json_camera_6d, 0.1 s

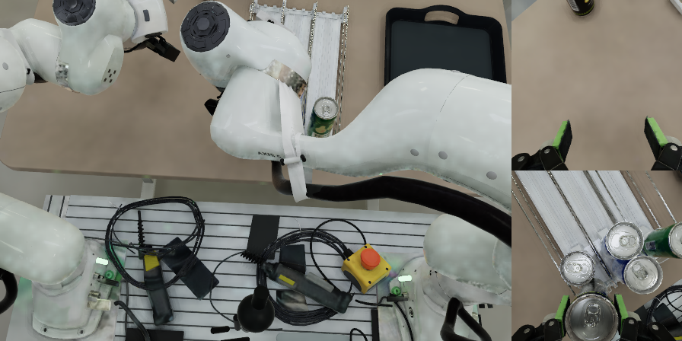R -8 -146 935, 17 11 98, 80 56 -20, 53. L -221 -289 1059, 16 -8 98, 82 57 -9, 83. Camera 980, 1 -36 -93
{"right": {"position": [-0.008, -0.146, 0.935], "rotation": [0.574, -0.819, -0.012, 0.800, 0.564, -0.205], "gripper": 0.053}, "left": {"position": [-0.221, -0.289, 1.059], "rotation": [0.555, -0.816, -0.163, 0.816, 0.572, -0.087], "gripper": 0.083}}

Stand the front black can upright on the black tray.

{"right": {"position": [-0.004, -0.167, 0.874], "rotation": [0.573, -0.819, -0.006, 0.800, 0.561, -0.213], "gripper": 0.012}, "left": {"position": [-0.221, -0.289, 1.059], "rotation": [0.555, -0.816, -0.163, 0.815, 0.572, -0.087], "gripper": 0.083}}
